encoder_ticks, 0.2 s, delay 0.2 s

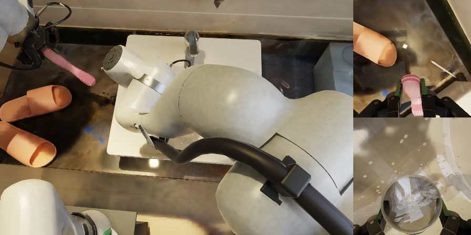R joints 50 31 -3 -107 -20 117 6, 425 49 72, 3 -45 -89, 82 -50 28, 82. L joints 108 56 -104 -134 66 112 -84, 502 445 236, 20 9 -98, 83 -55 11, 32. Camera 82 0 918, 34 7 -94, 9 -100 -4
2612,2396,2019,828,1825,3383,2116,82,3279,2681,870,523,2805,3325,1094,32

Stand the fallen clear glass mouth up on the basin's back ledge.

2610,2390,2021,823,1824,3383,2118,29,3279,2681,870,523,2805,3325,1094,0
